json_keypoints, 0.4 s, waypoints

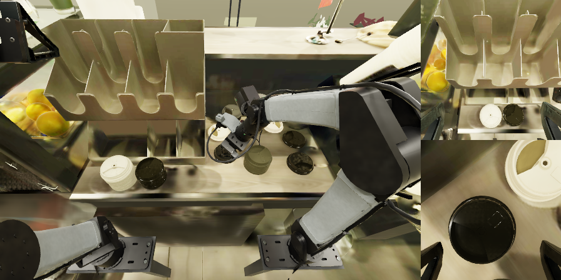R 330 -90 55, 25 32 -92, 81 -58 2, 98. L 206 289 439, 79 1 -61, 1 -100 0, 98. Camera -74 -3 548, 66 -2 -75, -1 -100 1
{"right": {"points": [300.4, -128.4, 164.9, 282.0, -56.0, 54.1, 377.7, -124.6, 55.9]}, "left": {"points": [111.0, 288.3, 511.5, 206.7, 229.8, 438.6, 205.9, 348.0, 438.5]}}

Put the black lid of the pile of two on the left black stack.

{"right": {"points": [296.4, -114.5, 125.3, 279.5, -40.7, 15.1, 373.2, -112.7, 15.8]}, "left": {"points": [111.0, 288.2, 511.6, 206.7, 229.8, 438.6, 205.8, 348.0, 438.6]}}
